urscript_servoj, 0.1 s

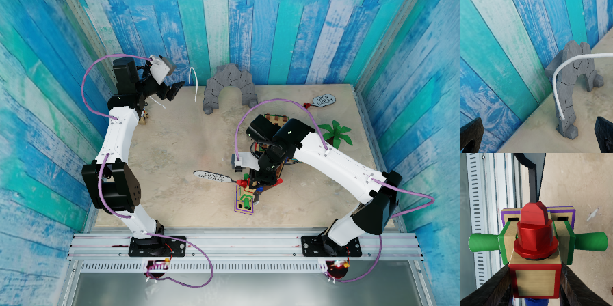R joints 49 90 90 -78 -24 -34, 155 -27 214, -19 40 -90, 97 -3 -23, 31. L joints 4 98 92 -15 38 35, 507 234 332, 77 -57 -29, -64 -69 -35, 87. Camera -152 25 943, 49 2 -87, 0 -100 -2
servoj([0.8536, 1.5741, 1.5650, -1.3669, -0.4138, -0.5984]) # right
rq_move(169) # right
servoj([0.0681, 1.7109, 1.6075, -0.2633, 0.6665, 0.6100]) # left
rq_move(12) # left

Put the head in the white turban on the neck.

servoj([0.9055, 1.6181, 1.5727, -1.3800, -0.3188, -0.8196]) # right
rq_move(255) # right
servoj([0.1075, 1.8143, 1.7480, -0.4114, 0.5341, 0.4896]) # left
rq_move(9) # left
